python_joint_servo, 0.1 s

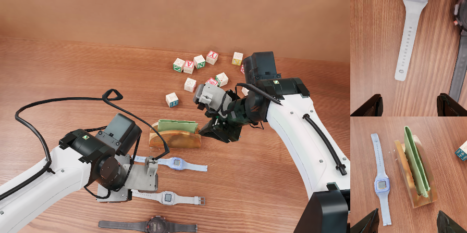R joints 11 108 90 -54 -34 -59, 395 -71 171, 14 59 -79, 97 -24 -1, 49. L joints -27 88 57 -53 5 57, 241 109 97, 6 -14 -99, -99 -11 -5, 43. Camera 40 -17 805, 50 3 -87, 10 -99 2
right.servo_j([0.201, 1.887, 1.574, -0.936, -0.585, -1.023])
right.gripper.move(0.049)
left.servo_j([-0.472, 1.538, 0.992, -0.917, 0.095, 0.997])
left.gripper.move(0.043)

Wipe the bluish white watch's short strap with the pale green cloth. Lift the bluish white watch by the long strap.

right.servo_j([0.244, 2.016, 1.797, -1.080, -0.551, -1.137])
right.gripper.move(0.048)
left.servo_j([-0.519, 1.635, 1.106, -0.984, 0.045, 1.051])
left.gripper.move(0.042)
